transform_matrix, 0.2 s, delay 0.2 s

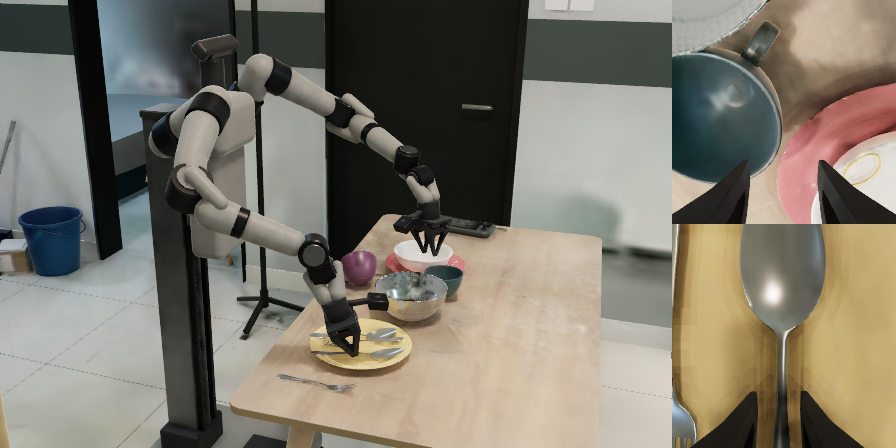R 459 -290 27, 29 18 -94, 43 -90 -4, 22. L 527 118 112, 8 -4 -100, -87 49 -8, 35. Camera 921 -1650 840, -32 88 -34, 94 35 0
right matrix: 0.855 0.433 0.287 0.459 0.394 -0.900 0.184 -0.290 0.338 -0.044 -0.940 0.027; gripper: 0.022
left matrix: -0.495 -0.865 0.075 0.527 -0.869 0.494 -0.038 0.118 -0.004 -0.084 -0.996 0.112; gripper: 0.035

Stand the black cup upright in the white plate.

right matrix: 0.873 0.391 0.291 0.449 0.356 -0.919 0.169 -0.305 0.334 -0.044 -0.942 0.076
left matrix: -0.501 -0.863 0.071 0.532 -0.866 0.499 -0.045 0.112 0.004 -0.084 -0.996 0.079; gripper: 0.036
